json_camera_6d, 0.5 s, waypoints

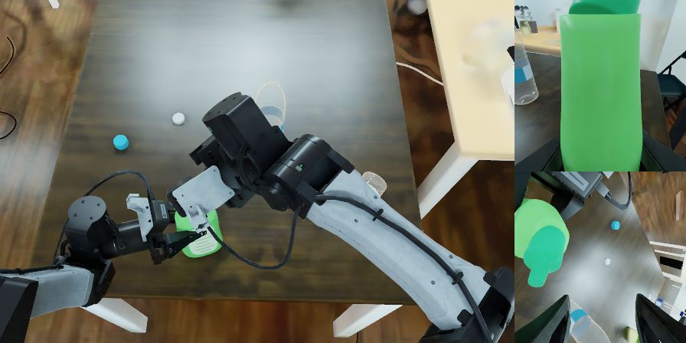R -78 -7 689, -54 -2 84, -52 -78 -35, 55. L -112 92 792, 95 -20 25, 30 83 -47, 41. Camera 883, 1 -45 -89
{"right": {"position": [-0.078, -0.007, 0.689], "rotation": [-0.664, 0.627, -0.408, -0.521, -0.779, -0.350], "gripper": 0.055}, "left": {"position": [-0.112, 0.092, 0.792], "rotation": [0.113, -0.524, -0.844, 0.300, 0.828, -0.474], "gripper": 0.041}}

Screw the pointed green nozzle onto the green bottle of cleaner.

{"right": {"position": [-0.086, 0.046, 0.709], "rotation": [-0.251, 0.796, -0.551, -0.806, -0.487, -0.336], "gripper": 0.056}, "left": {"position": [-0.111, 0.093, 0.792], "rotation": [0.114, -0.519, -0.847, 0.297, 0.832, -0.469], "gripper": 0.030}}
